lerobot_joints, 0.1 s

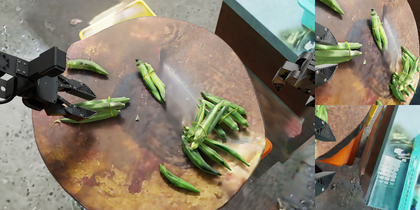R joints -91 -78 107 -125 -155 -8 -75, 401 -348 272, 19 -18 -97, -70 -71 0, 60. L joints -70 37 -91 -65 32 3 -59, 508 92 187, -9 -64 -77, -99 13 1, 38. Camera 148 11 957, 39 -9 -92, -21 -98 0
{"right_j1.pos": -91.1, "right_j2.pos": -77.9, "right_j3.pos": 106.7, "right_j4.pos": -124.6, "right_j5.pos": -155.0, "right_j6.pos": -7.9, "right_j7.pos": -74.5, "right_grip.pos": 56, "left_j1.pos": -70.5, "left_j2.pos": 36.7, "left_j3.pos": -90.9, "left_j4.pos": -65.4, "left_j5.pos": 32.2, "left_j6.pos": 3.1, "left_j7.pos": -58.9, "left_grip.pos": 35}

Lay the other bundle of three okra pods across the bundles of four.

{"right_j1.pos": -91.1, "right_j2.pos": -77.9, "right_j3.pos": 106.7, "right_j4.pos": -124.6, "right_j5.pos": -155.0, "right_j6.pos": -7.9, "right_j7.pos": -74.5, "right_grip.pos": 56, "left_j1.pos": -69.9, "left_j2.pos": 35.8, "left_j3.pos": -91.1, "left_j4.pos": -64.3, "left_j5.pos": 31.8, "left_j6.pos": 2.7, "left_j7.pos": -58.7, "left_grip.pos": 34}
